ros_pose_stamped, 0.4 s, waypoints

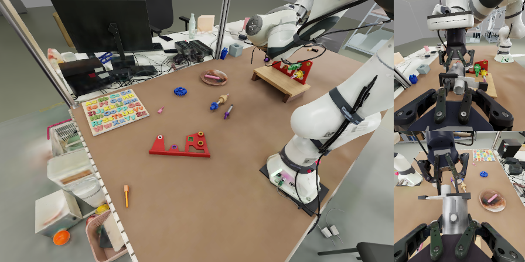R 482 87 280, -3 60 -80, 100 3 -1, 65. L 463 154 307, 13 -88 -47, -99 -13 -3, 44. Camera 4 1086 669, 47 -45 -76, -62 -78 7
right_pose: {position: {x: 0.4825, y: 0.0867, z: 0.2797}, orientation: {x: -0.663, y: -0.680, z: -0.214, w: 0.229}}
right_gripper: {position: 0.0649}
left_pose: {position: {x: 0.4629, y: 0.1543, z: 0.3068}, orientation: {x: 0.637, y: -0.571, z: 0.398, w: 0.330}}
left_gripper: {position: 0.0436}

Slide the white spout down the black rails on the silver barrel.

right_pose: {position: {x: 0.4728, y: 0.0988, z: 0.2921}, orientation: {x: -0.657, y: -0.681, z: -0.219, w: 0.237}}
right_gripper: {position: 0.0244}
left_pose: {position: {x: 0.4790, y: 0.1548, z: 0.3183}, orientation: {x: 0.640, y: -0.562, z: 0.414, w: 0.320}}
left_gripper: {position: 0.0435}
